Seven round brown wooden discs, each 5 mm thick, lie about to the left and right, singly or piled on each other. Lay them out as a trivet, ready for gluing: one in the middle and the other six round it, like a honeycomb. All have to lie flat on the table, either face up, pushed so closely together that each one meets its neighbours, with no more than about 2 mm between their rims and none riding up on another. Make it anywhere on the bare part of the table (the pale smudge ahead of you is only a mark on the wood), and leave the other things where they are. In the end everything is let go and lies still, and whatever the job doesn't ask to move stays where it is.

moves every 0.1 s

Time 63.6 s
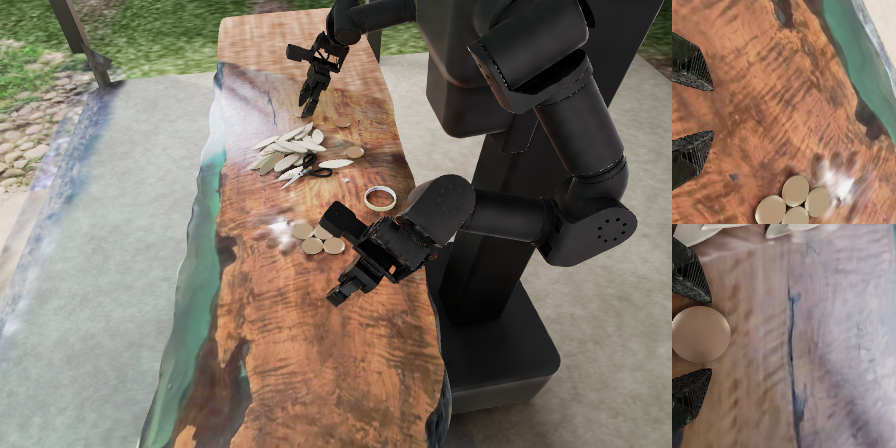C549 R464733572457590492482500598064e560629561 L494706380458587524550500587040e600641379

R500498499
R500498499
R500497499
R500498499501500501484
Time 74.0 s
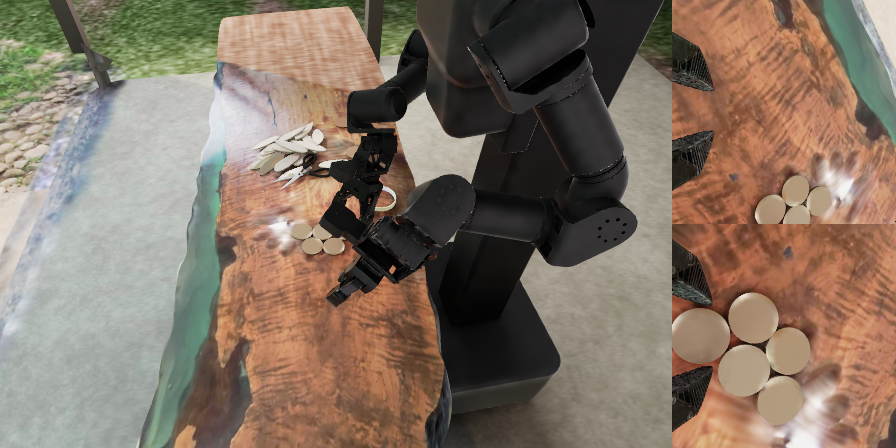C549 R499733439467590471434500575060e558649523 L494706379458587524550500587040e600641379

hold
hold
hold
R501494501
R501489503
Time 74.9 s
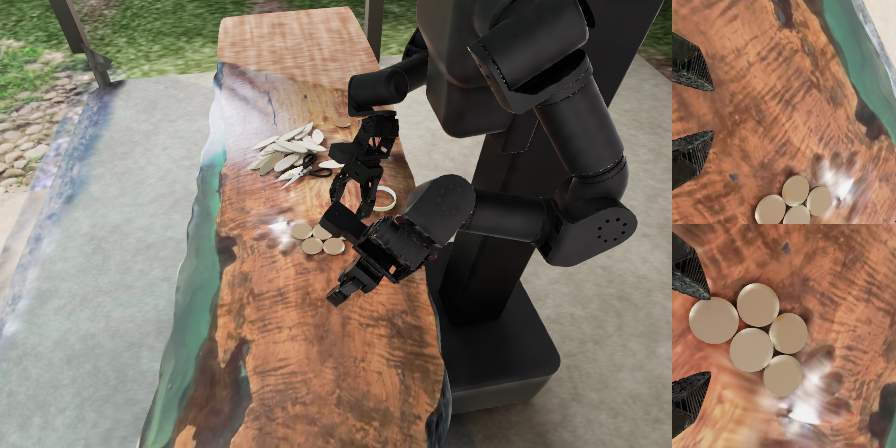C549 R499724447466590472437500577070e562647528 L494706379458587524550500587040e600641379

R502492537501503499500e504489531
R498495539501503501500
R500498537500504500500
R503500537500504499500
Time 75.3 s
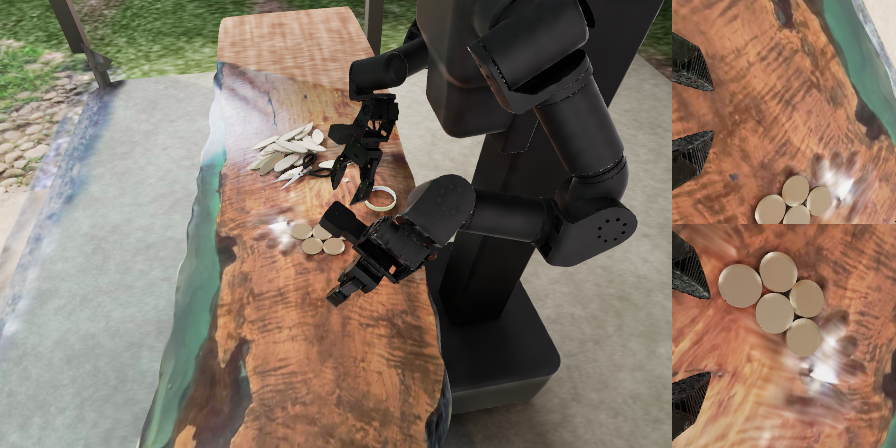C549 R498722461465590474441500580070e564642540 L494706379458587524550500587040e600641379

R503501538501504500500
R503501538501503500500
R504501537500503499500
R502500538500504500500
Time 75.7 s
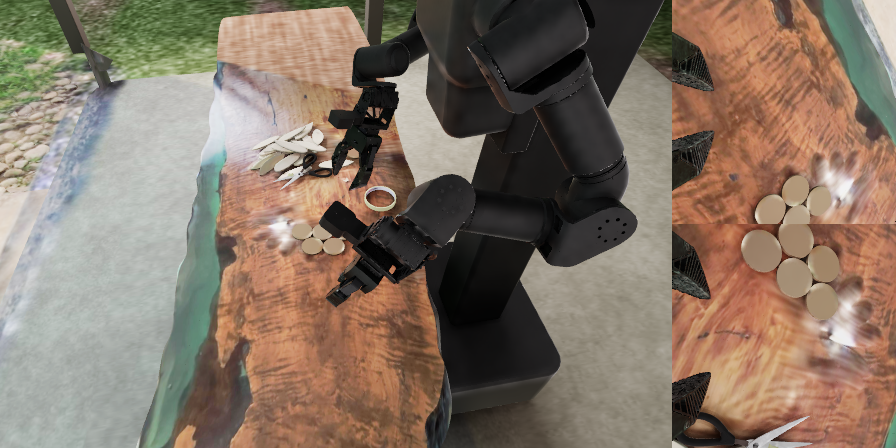C549 R498722475463590476445500583070e568635549 L494706379458587524550500587040e600641379

R502500538501504500500
R504501538501503499500
R503501537501503499500
R503501538501503499500
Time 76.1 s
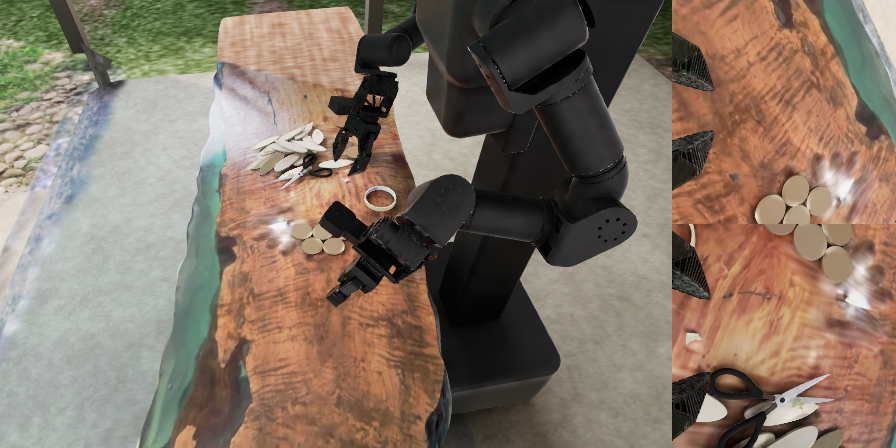C549 R498722489462590478449500586070e572627557 L494706379458587524550500587040e600641379

R503500537500504500500
R503500538501504500500
R506502538501503499500
R504502538501503499500
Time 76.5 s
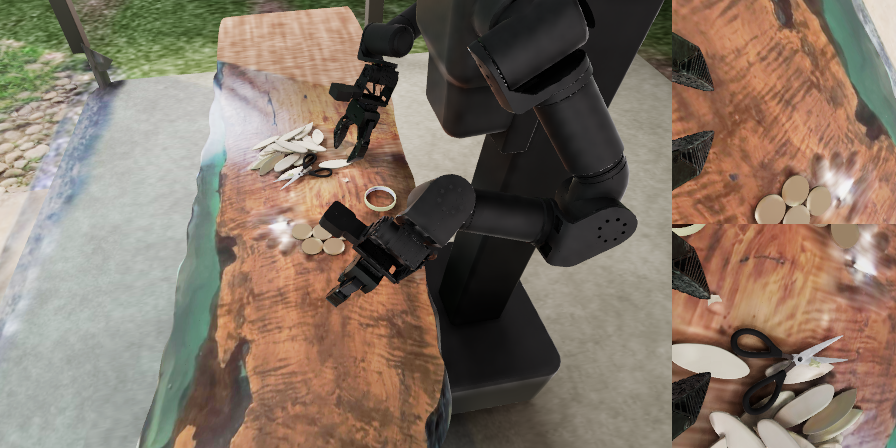C549 R497722503461590479454500589071e575618563 L494706379458587524550500587040e600641379

R504502539501504499500
R504501538501504499500
R504501538501504499500
R504501538500504499500
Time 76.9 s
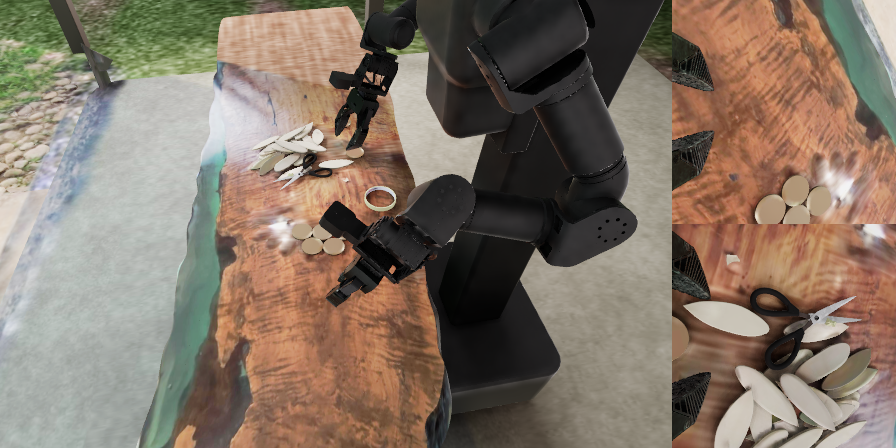C549 R497722517460590481459500591071e578611566 L494706379458587524550500587040e600641379

R504502538500504499500
R504502539501503499500
R503501538501503499500
R503501538501504499500
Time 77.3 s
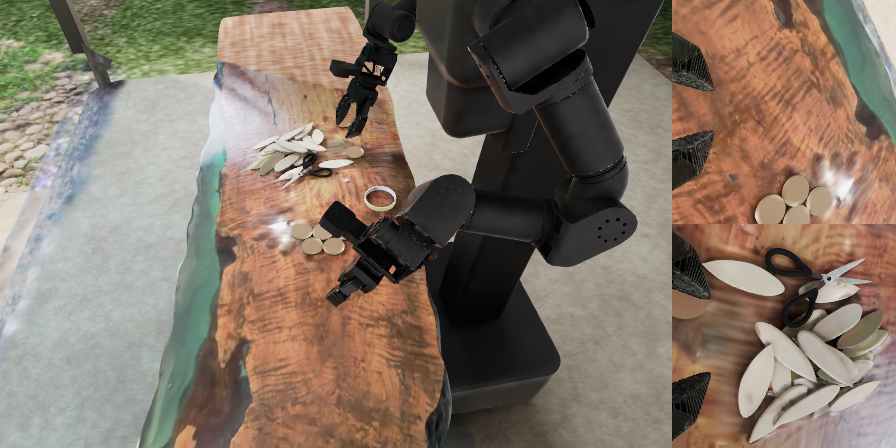C549 R498722529459590483462500593071e580605568 L494706379458587524550500587040e600641379

R503501538501504500500e509490499
R503501538501504500500
R503501537501504499500
R502501533500504499500
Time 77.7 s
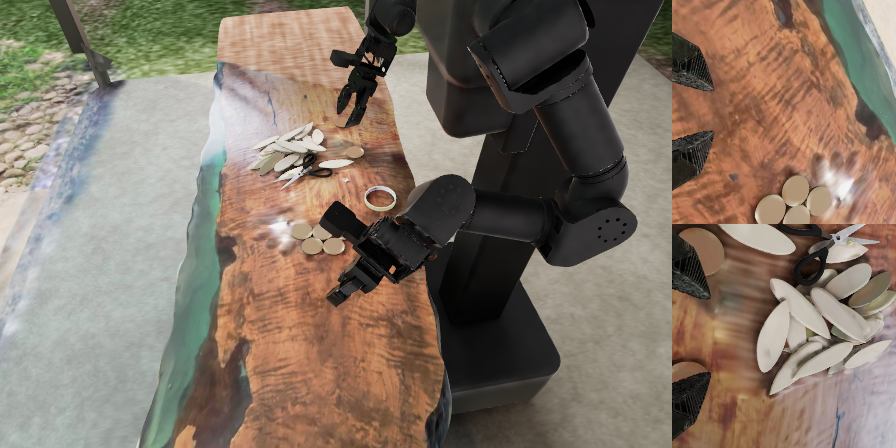C549 R498722544459590486467500594071e582602568 L494706379458587524550500587040e600641379

R502501524
R502501519500502500500
R502501517500502500500
R502501516
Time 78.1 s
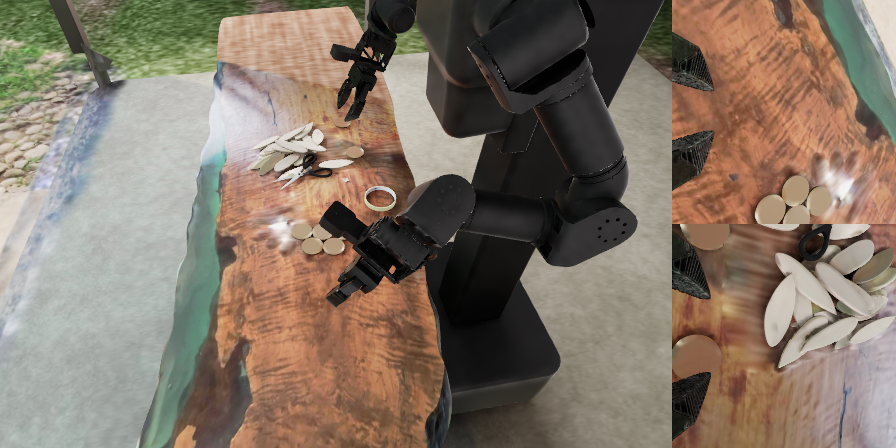C549 R498722553458590487470500595071e583601568 L494706379458587524550500587040e600641379

R502501513500502499500
R502501510
R501501506
R501501505
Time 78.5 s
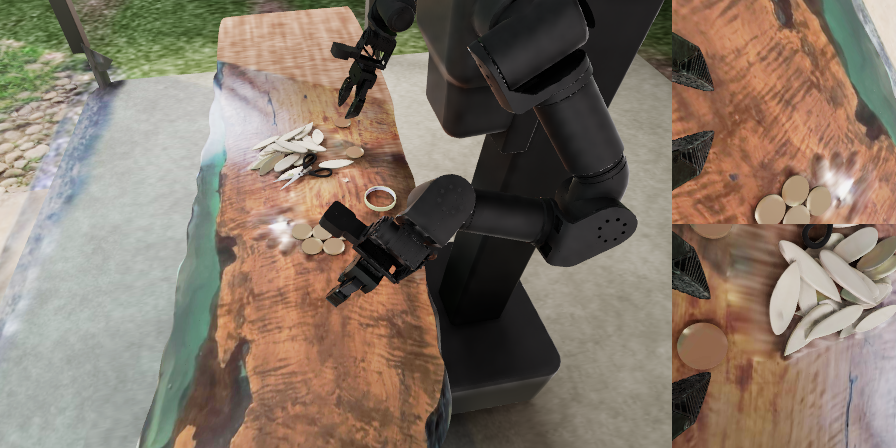C549 R498723556459590487472500596071e583600569 L494706379458587524550500587040e600641379

R500501506500501500500
R500502508
R500502508500501501500
R500501505
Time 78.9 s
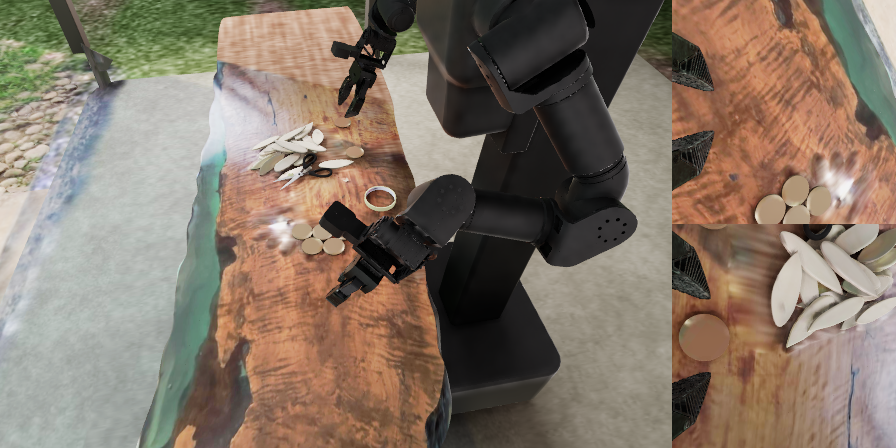C549 R498724559458590488473500596071e583601569 L494706379458587524550500587040e600641379

hold
hold
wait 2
R499505500500500499493
R498510500500500499493
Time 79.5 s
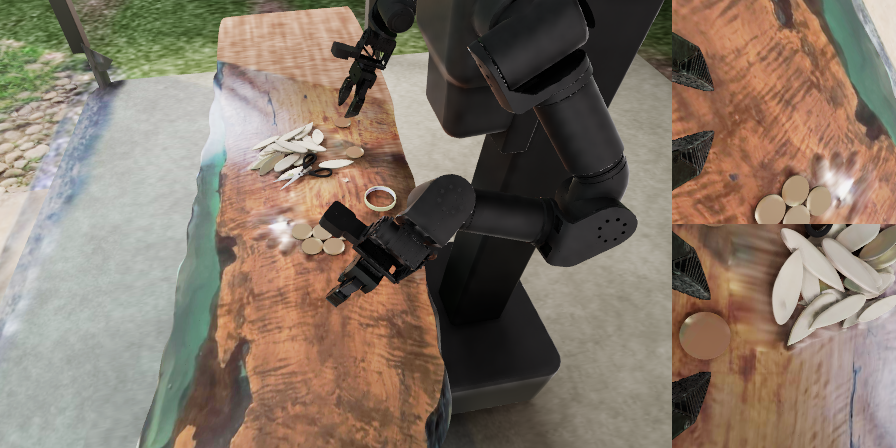C549 R498725559458590488473500596068e582602568 L494706379458587524550500587040e600641379

R498515499500500500494
R497516499
R498510499
R499508499
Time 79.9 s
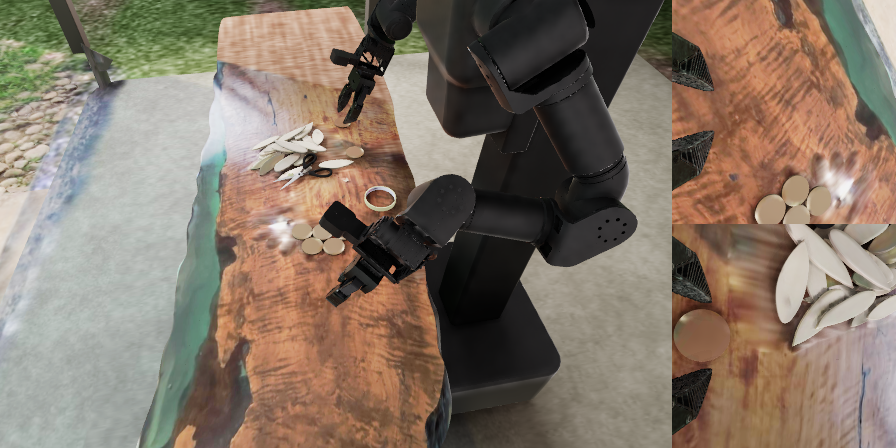C549 R497730559458590488473500596064e581605568 L494706379458587524550500587040e600641379

R500509500
R501508499
R499505499
R499503499
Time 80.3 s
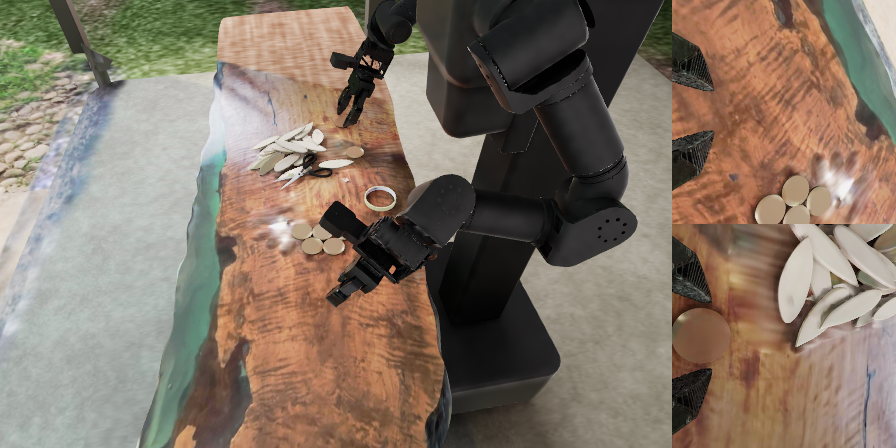C549 R497732559458590488473500596064e580607567 L494706379458587524550500587040e600641379

R500502500
R501501500500500500484
R501501500500500500484
R501501500500500500487
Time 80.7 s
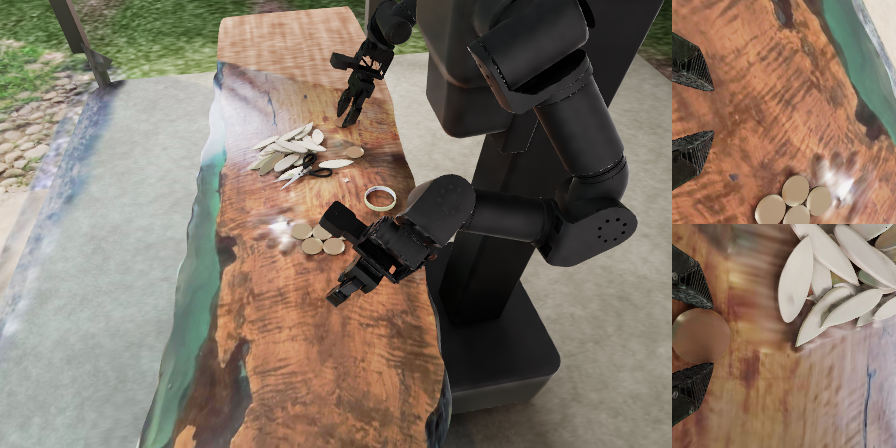C549 R497732559458590488473500596053e580607567 L494706379458587524550500587040e600641379

R501500500500500500495
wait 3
R501500500500500499506
R501499500
R501493500
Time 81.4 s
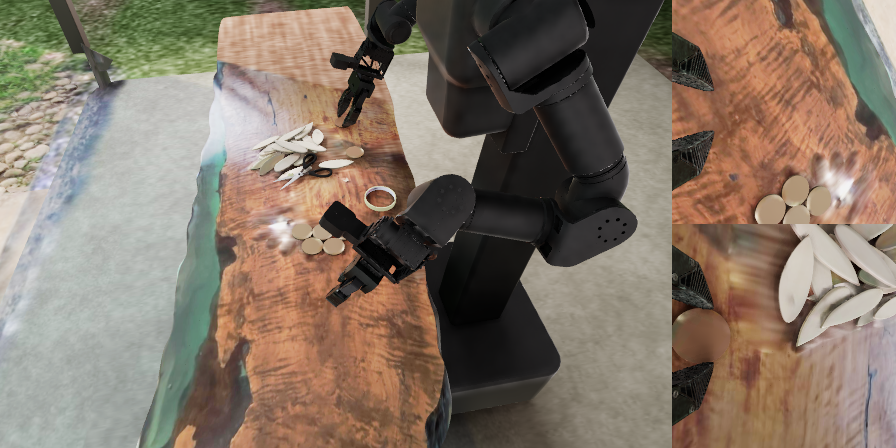C549 R497732559458590488473500596053e580607567 L494706379458587524550500587040e600641379

R500488500
R500491500
R500497500
hold
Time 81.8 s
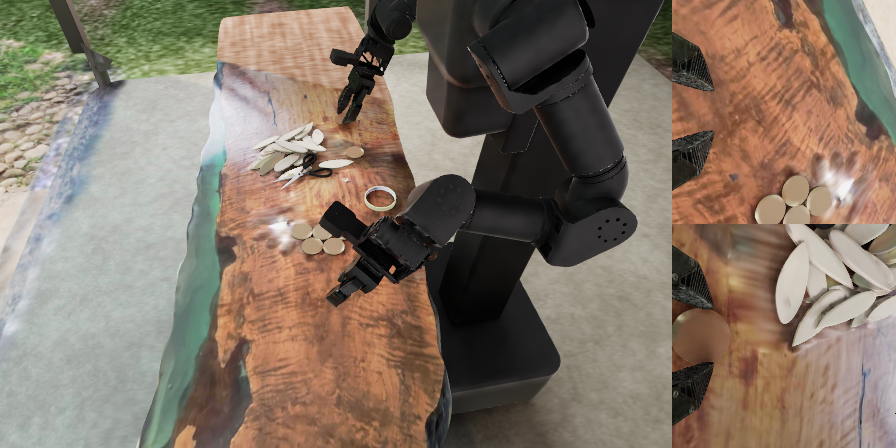C549 R498729559459590488473500596053e581605568 L494706379458587524550500587040e600641379

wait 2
R501499495
R502499489
R504499480
R507499475
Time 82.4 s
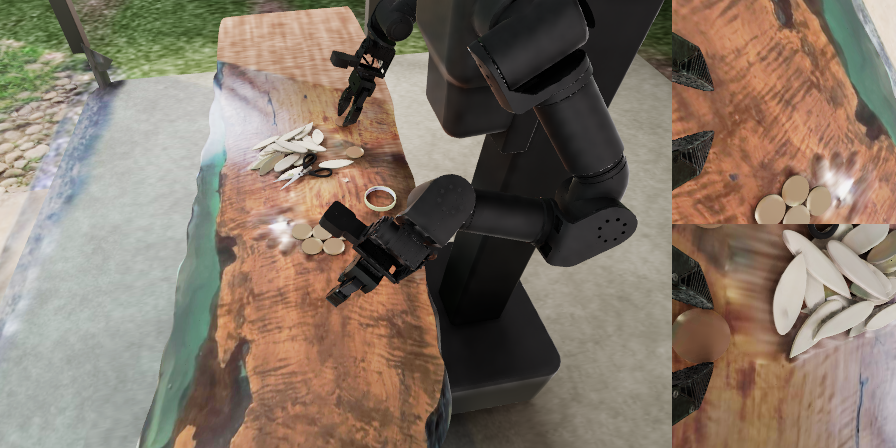C549 R498729554458590489473500596053e581605567 L494706379458587524550500587040e600641379

R507499469
R508500466
R507500463
R506499463
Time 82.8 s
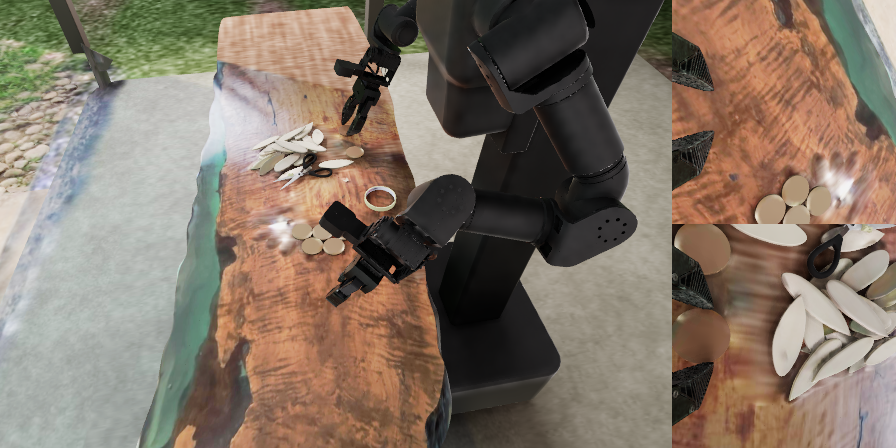C549 R501729543459590489473500596053e584607565 L494706379458587524550500587040e600641379

R505499463
R505500464
R504500464
R504499463
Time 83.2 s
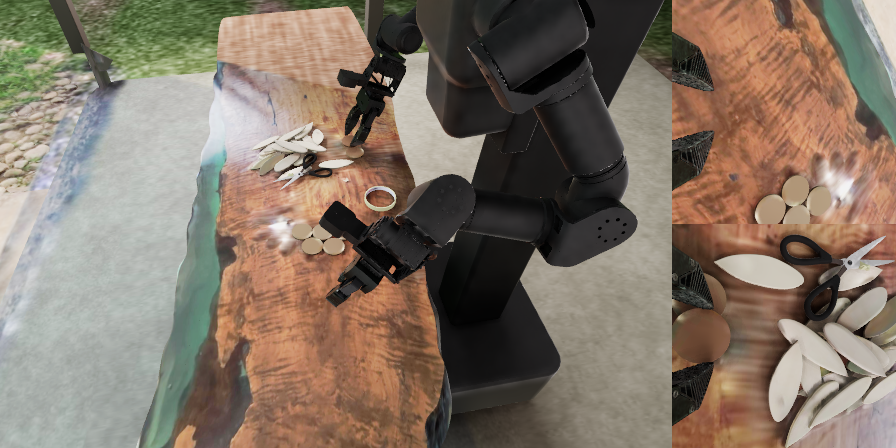C549 R504729528459590489473499596053e585610561 L494706379458587524550500587040e600641379

R503499463
R502499463
R501499463499494501500
R500499461499488501500e490511500
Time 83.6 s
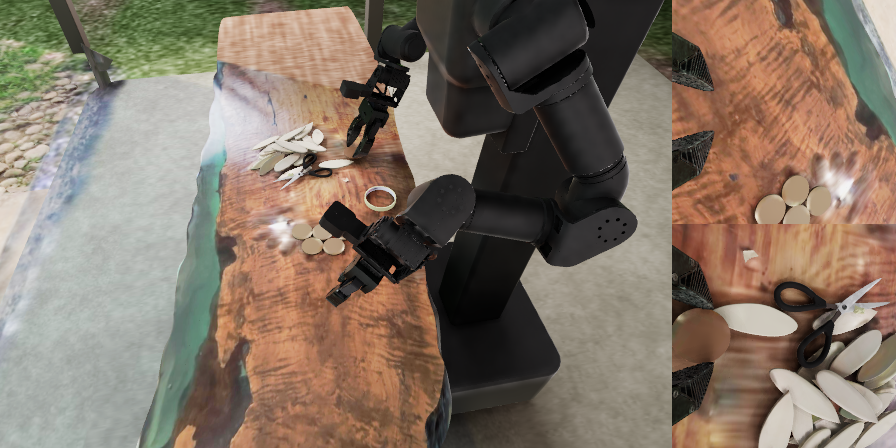C549 R505729514459590487468500595053e585615559 L494706379458587524550500587040e600641379

R500500463500483500500
R498499462499481500500
R495498464499480501500
R495498464500480501500
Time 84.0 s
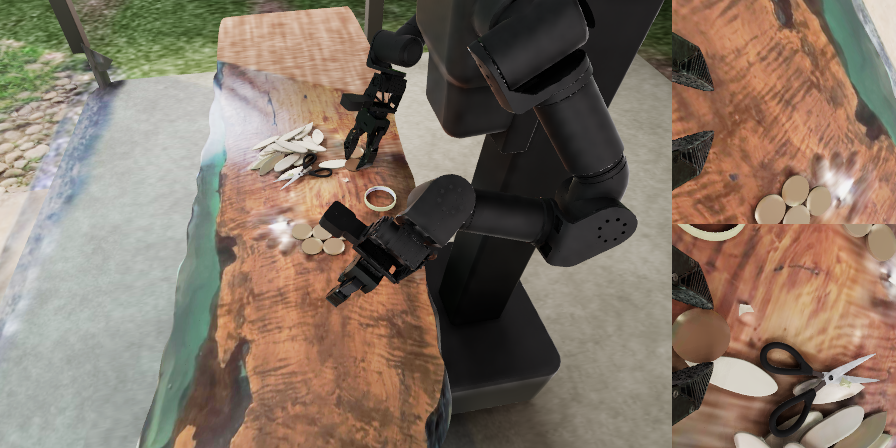C549 R506729500464590477445500583053e576619562 L494706379458587524550500587040e600641379

R494499464500480501500
R492498463499480501500
R490498464499480501500
R489498464500480501500
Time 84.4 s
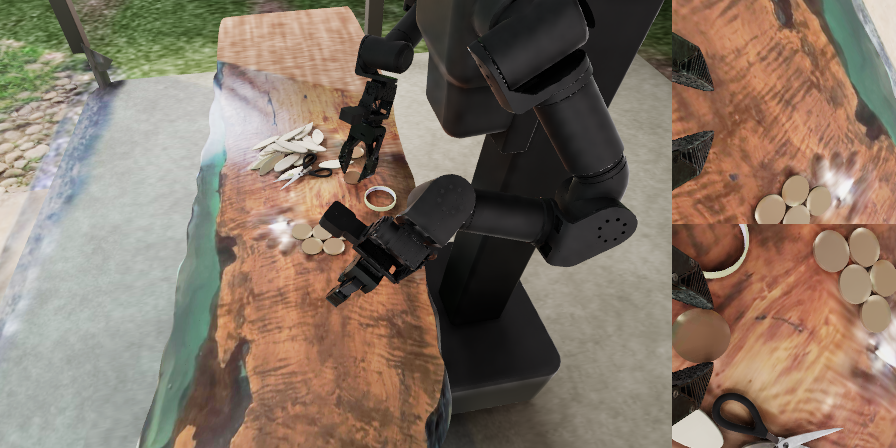C549 R505729486473591467424501565053e563625563 L494706379458587524550500587040e600641379

R487498465500480501500
R485498465499480501500
R483498467500480502500
R483498468500481502500
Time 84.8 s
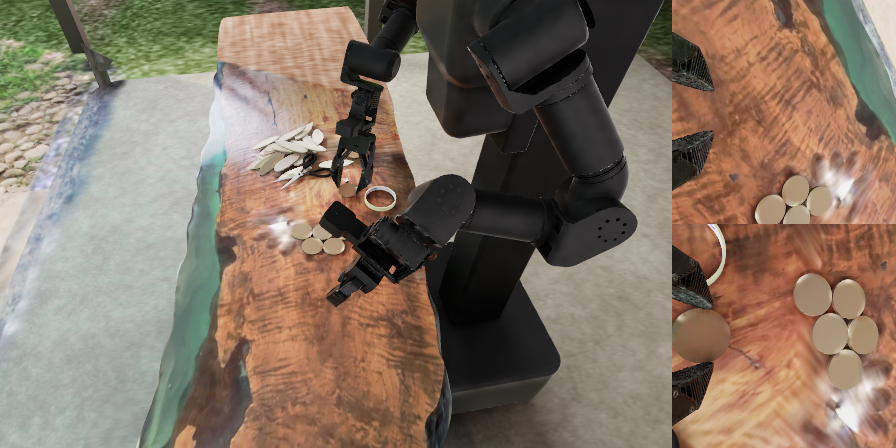C549 R502729473483590461409501541053e548631561 L494706379458587524550500587040e600641379

R483498467500481501500
R483499469500481501500
R485498478499488502500
R487501483499490502500
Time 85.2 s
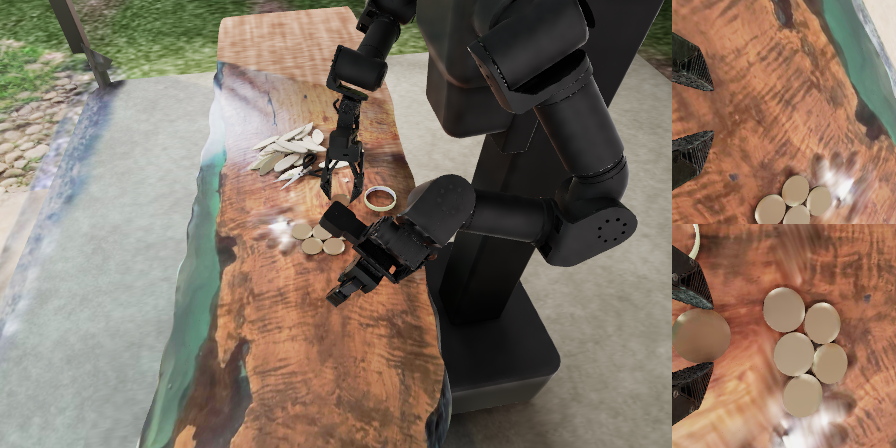C549 R497729463491590458402500520053e534635556 L494706379458587524550500587040e600641379

R492504483500488500500
R491503482500488500500
R491500488500493501500
R493501491500495501500
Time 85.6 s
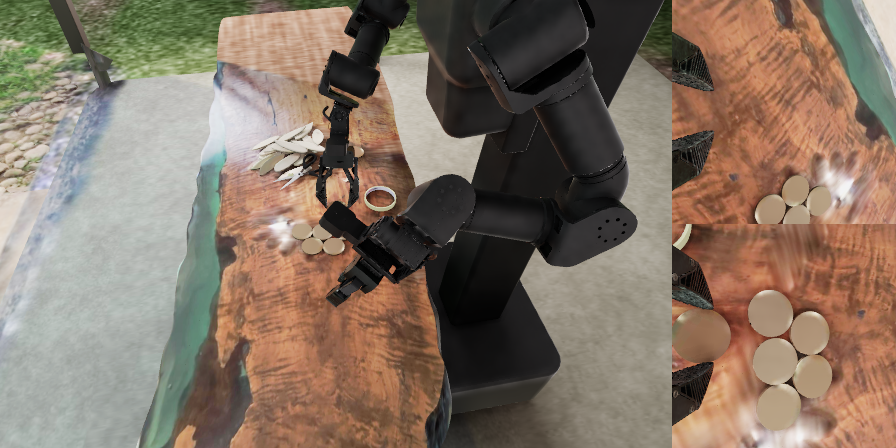C549 R495730458497590457400500508053e527636553 L494706379458587524550500587040e600641379

R496502491500495500500
R496502490500495501500
R495502491499495501500
R498502493499496500500
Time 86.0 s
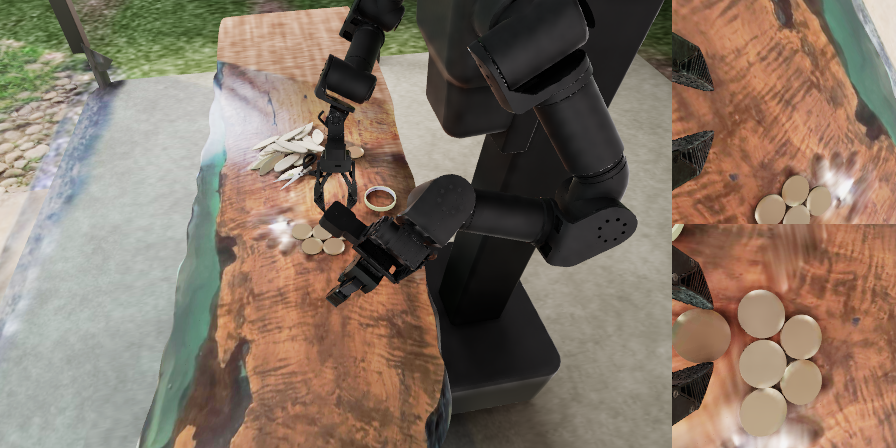C549 R494731455500590457400500501053e523636551 L494706379458587524550500587040e600641379

R496503496
R497503493
R498502494
R499501496
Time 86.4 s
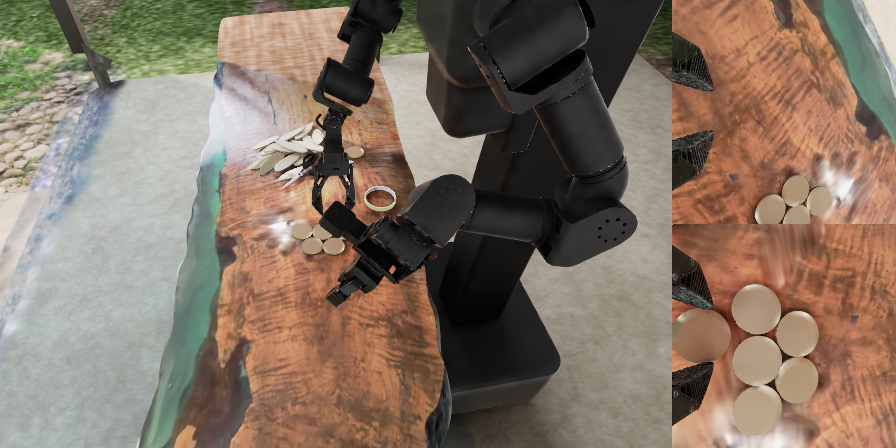C549 R493732453500590457400500500053e522637549 L494706379458587524550500587040e600641379

hold
hold
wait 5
R501500498
R501500497
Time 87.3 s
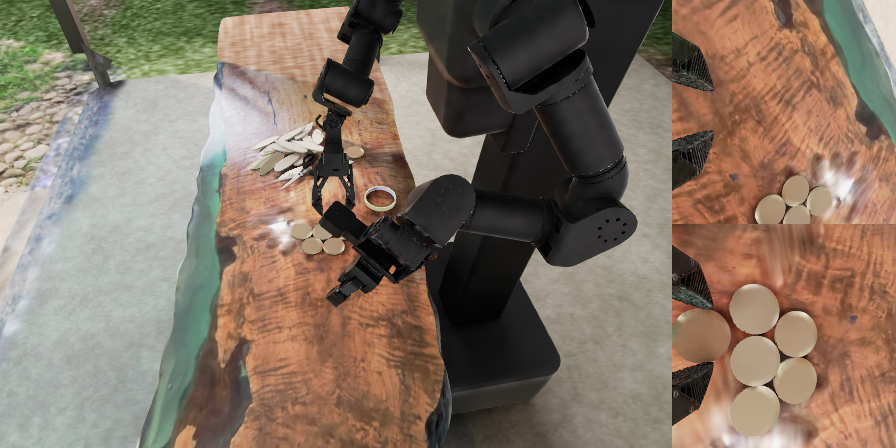C549 R493732452500590456400500500053e522637549 L494706379458587524550500587040e600641379

R501501497
R500501498
R500501498
R499500498
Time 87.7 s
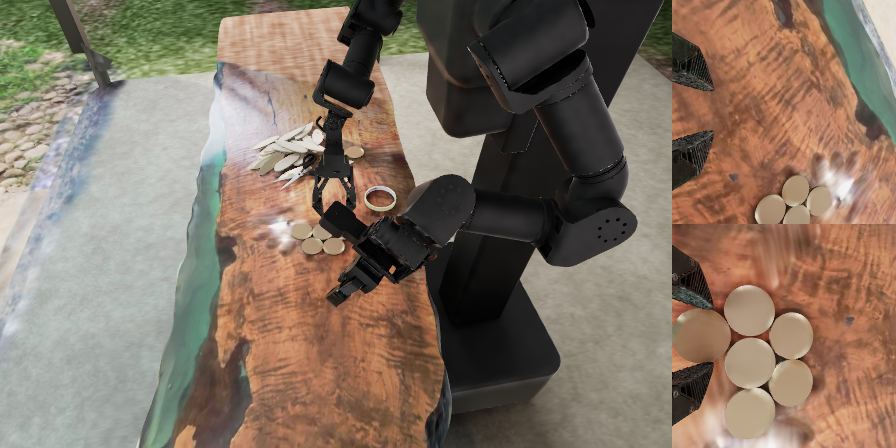C549 R494732451500590456400500500053e522638548 L494706379458587524550500587040e600641379

R499500498
hold
hold
hold
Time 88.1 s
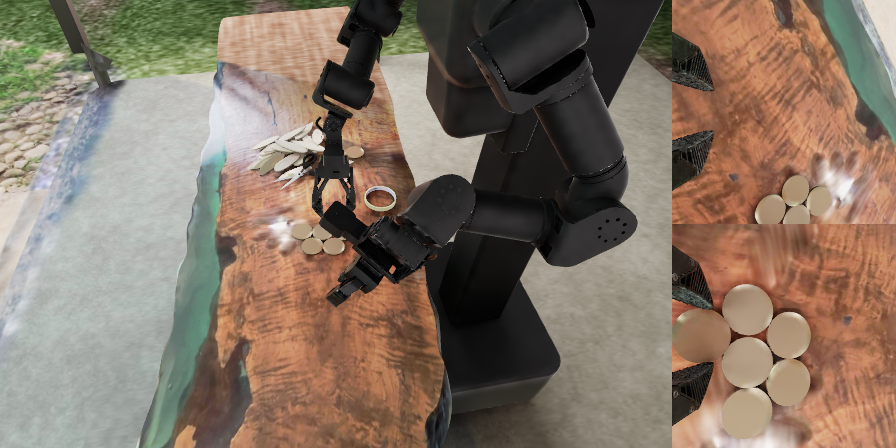C549 R493732450500590456400500500053e522638547 L494706379458587524550500587040e600641379

hold
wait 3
R500500500500499500514
R500500500500499500505
hold
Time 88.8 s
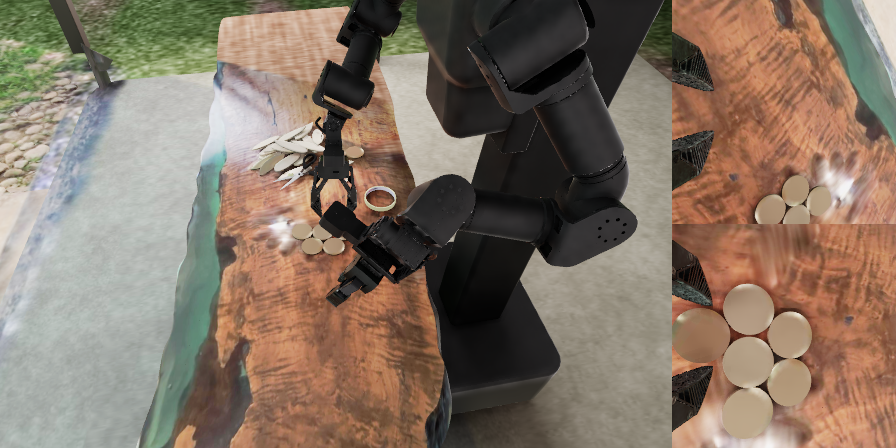C549 R493732451500590457400500499059e522638547 L494706379458587524550500587040e600641379

hold
hold
hold
R501495502
R501489503
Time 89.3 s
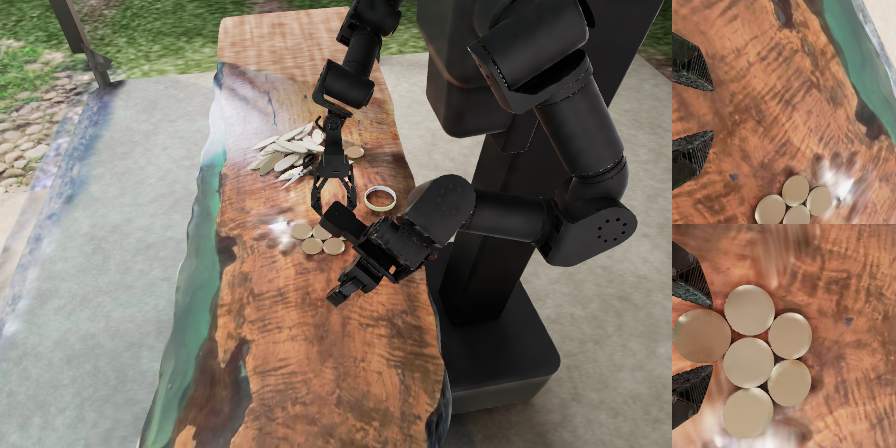C549 R493731451500590457400500499058e521637548 L494706379458587524550500587040e600641379

R503482510500498500513
R505479518500497500513
R505482528501496500511
R507486533501495500505
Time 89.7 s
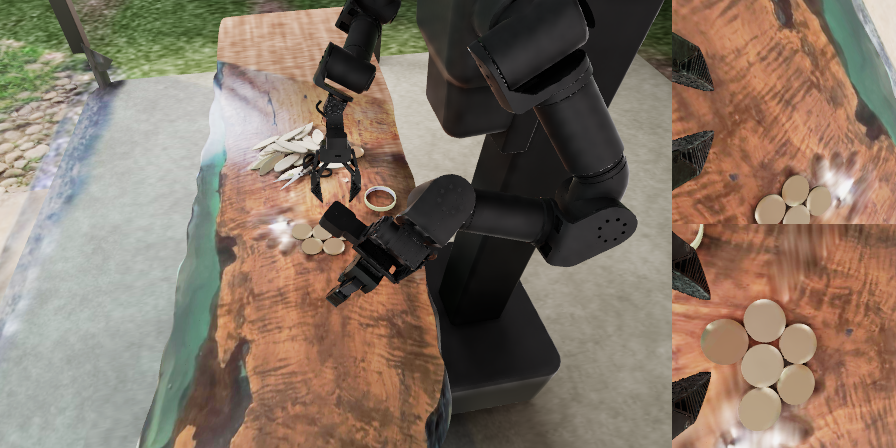C549 R495724458503590457400500494070e521632556 L494706379458587524550500587040e600641379

R508492536500495500500
R509496537500495500500
R510499539501495499500
R510500539501495499500
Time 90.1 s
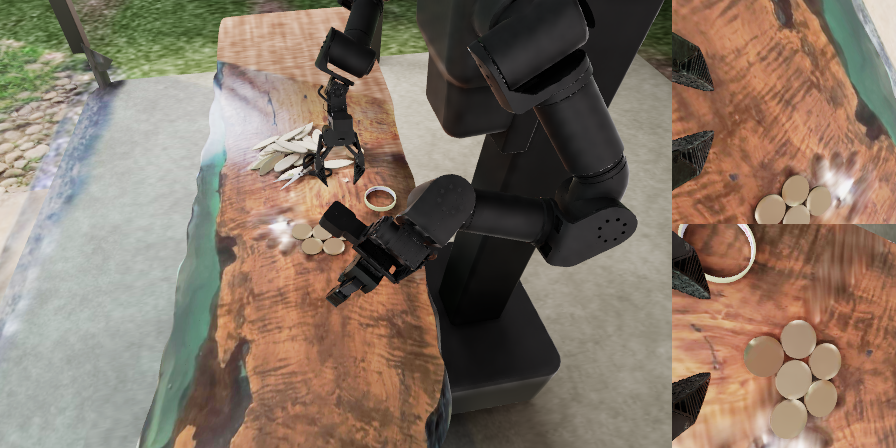C549 R498722472506590456401500486071e523621567 L494706379458587524550500587040e600641379

R509501539501495500500
R510501539501495500500
R510502540501495500500
R509502540502495500500
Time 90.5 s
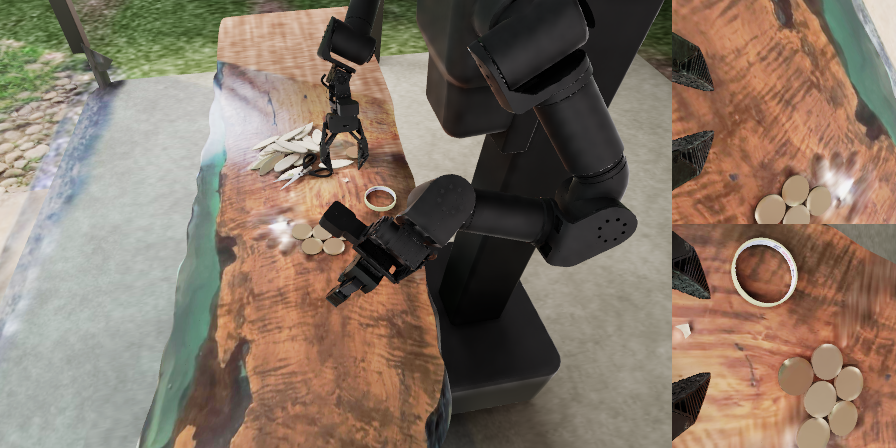C549 R502722486509590457402500478071e525609574 L494706379458587524550500587040e600641379

R508502540502495500500
R508501539501495500500
R509502540501495499500
R509502540501495499500
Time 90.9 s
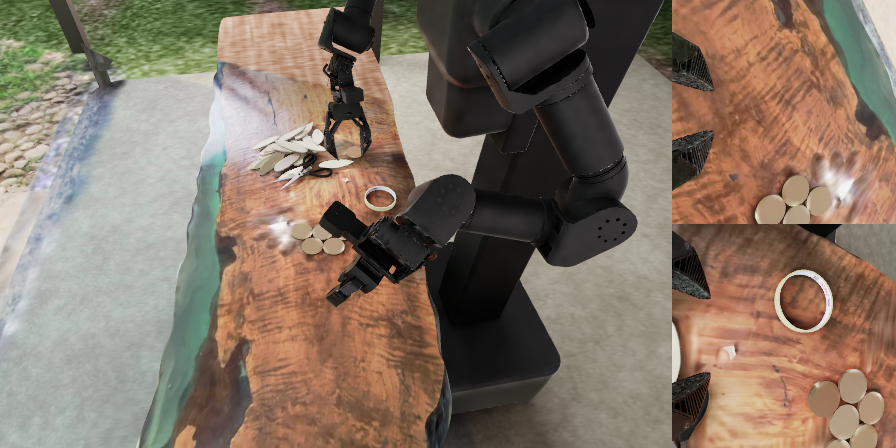C549 R505722500513590457404500471071e526600579 L494706379458587524550500587040e600641379

R508502539501495500500
R507502535502496500500
R506502526
R506502519501498500500
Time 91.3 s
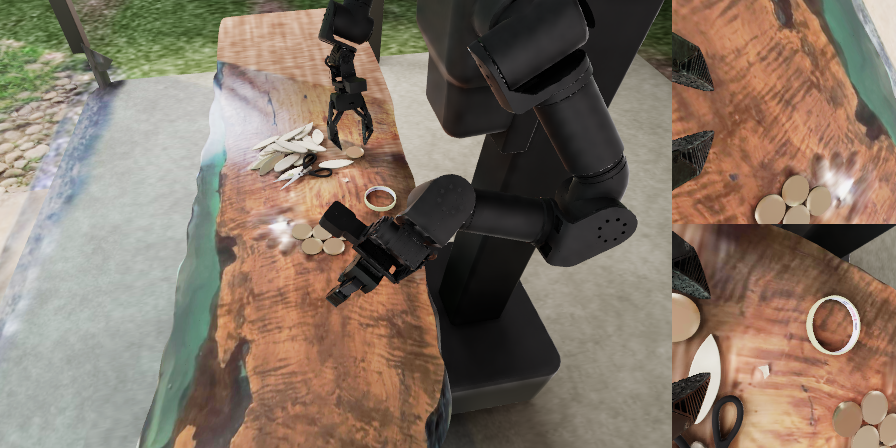C549 R507722511515590459406500466071e526593580 L494706379458587524550500587040e600641379

R505502517500497500500
R505502516
R503502513500498500500
R504501510
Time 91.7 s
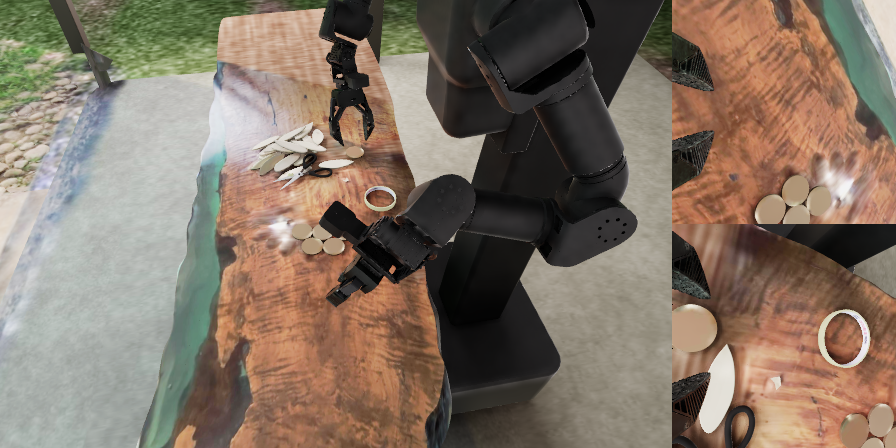C549 R509723517516590459407500463071e526591581 L494706379458587524550500587040e600641379

R503501509
R503502508501499500500
R502503508501498500500
R503502507
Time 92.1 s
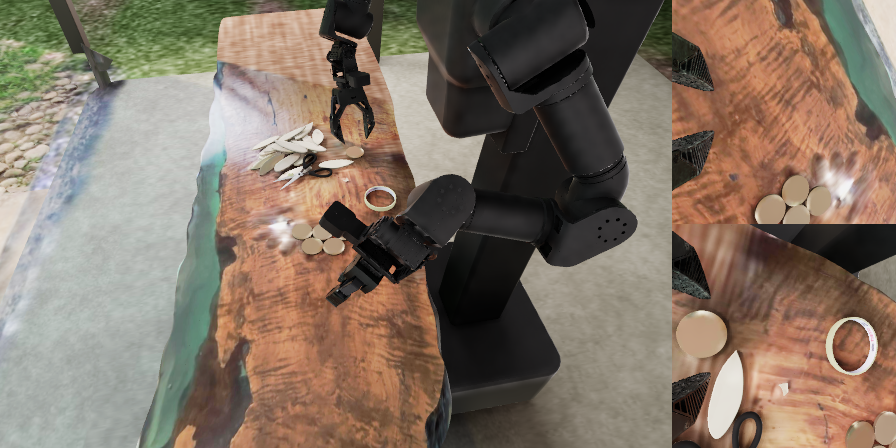C549 R509723519517590460408500461071e526590581 L494706379458587524550500587040e600641379

R502502505
R502501502
hold
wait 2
R501505499499499500493
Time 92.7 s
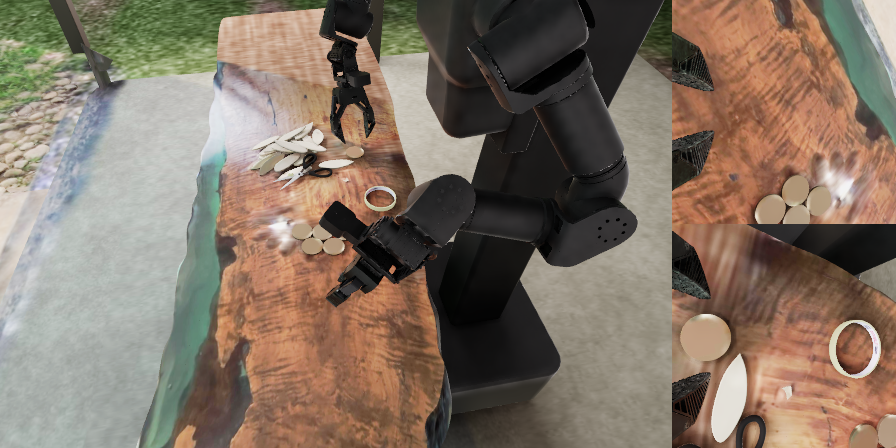C549 R510724521517590460408500460070e526591581 L494706379458587524550500587040e600641379

R500511497499499500493
R500516497500500499494
R500516496
R499510497
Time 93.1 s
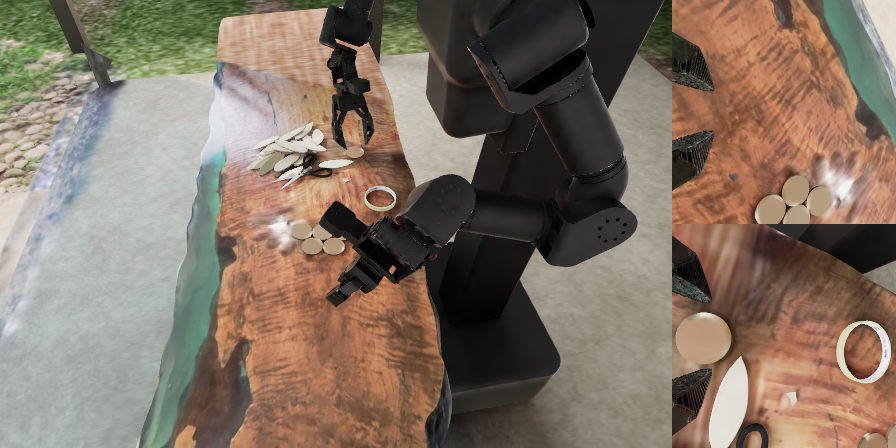C549 R510729520518590461408501460065e527596580 L494706379458587524550500587040e600641379

R499507497
R499508499
R499508499
R499506499
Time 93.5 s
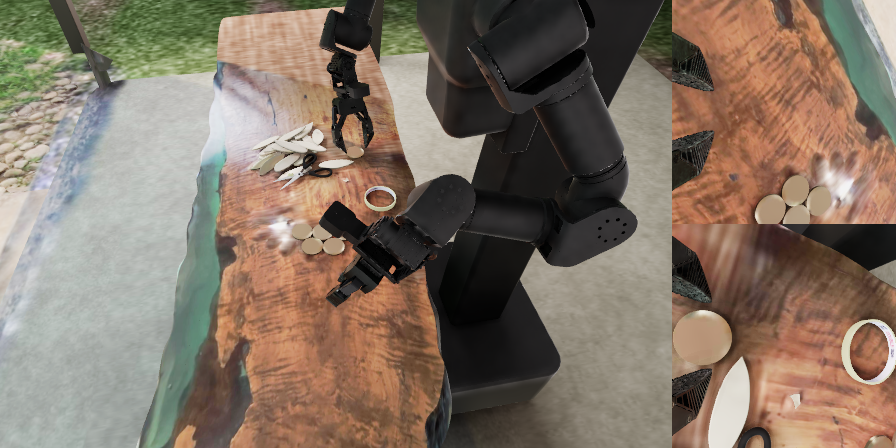C549 R510732520518590461408501460065e527599579 L494706379458587524550500587040e600641379

R499503498
R499501498
R499500499500500501484
R499500499500500501484
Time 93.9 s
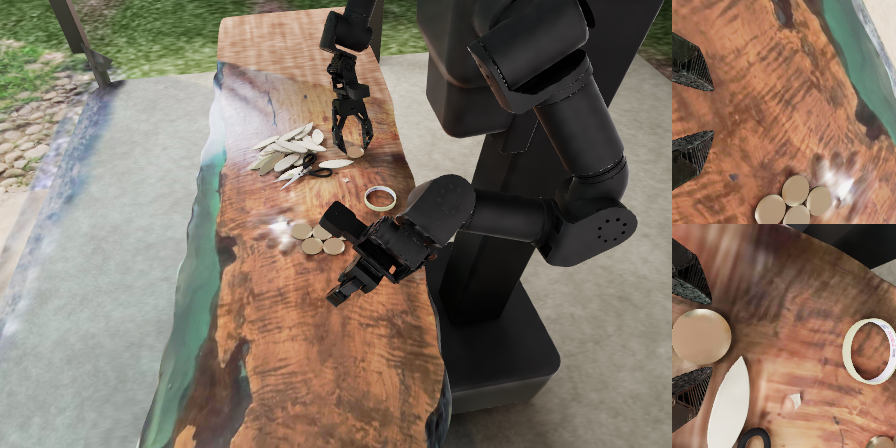C549 R510733520517590460408500460058e527599579 L494706379458587524550500587040e600641379

R500500499500500500487
R500500500500500500494
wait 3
R500499500500500500506
R500498500
R500493500
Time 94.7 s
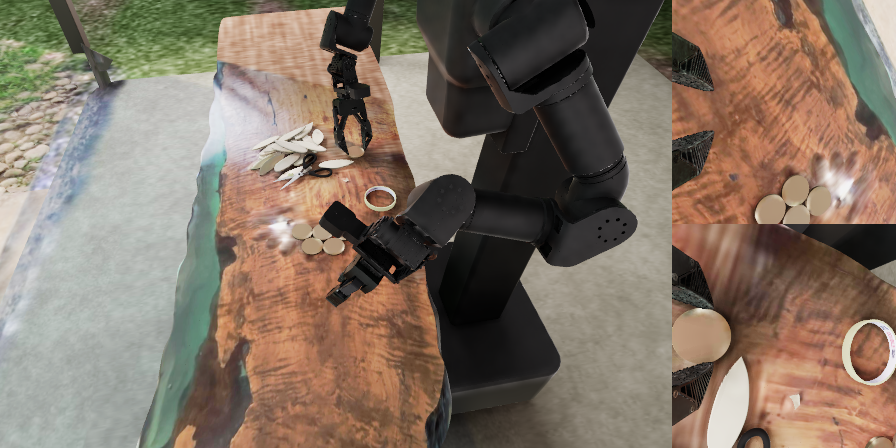C549 R510732520517590461409500460053e527599579 L494706379458587524550500587040e600641379

R499488499
R499491500
R499497500
hold
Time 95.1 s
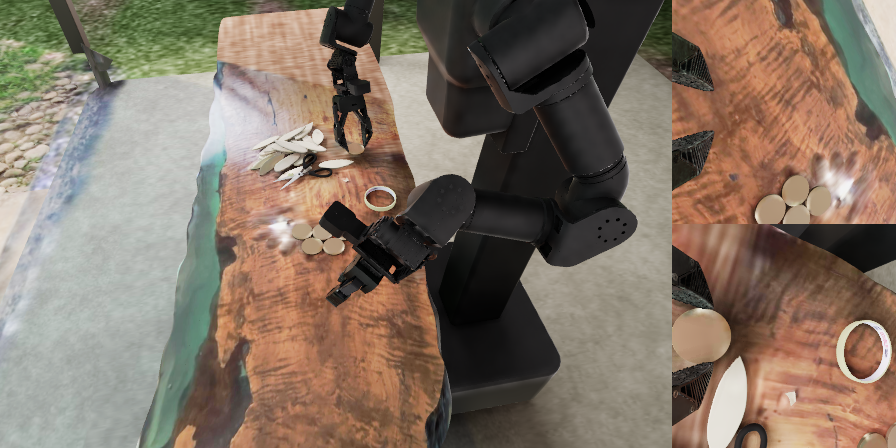C549 R510729520517590461409500460053e527596580 L494706379458587524550500587040e600641379

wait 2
R499499494
R500499488
R501498478
R501497473499498500500
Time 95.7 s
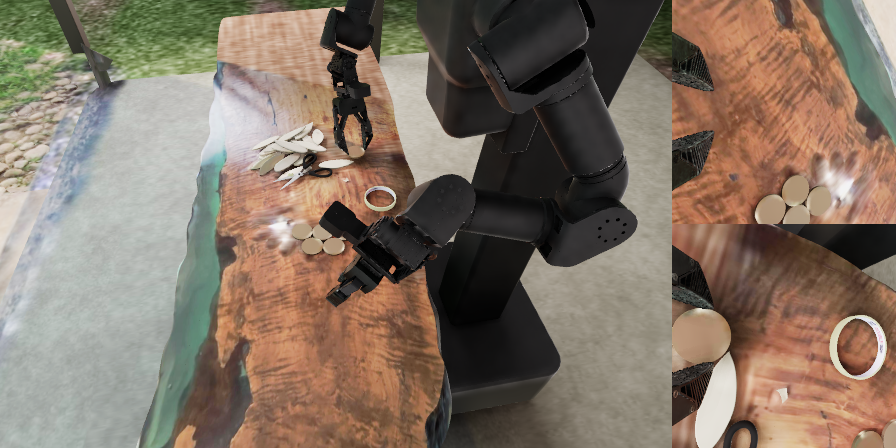C549 R510729515518590461409500460053e527598579 L494706379458587524550500587040e600641379

R499497466
R496498463
R494498460499498500500
R492498461
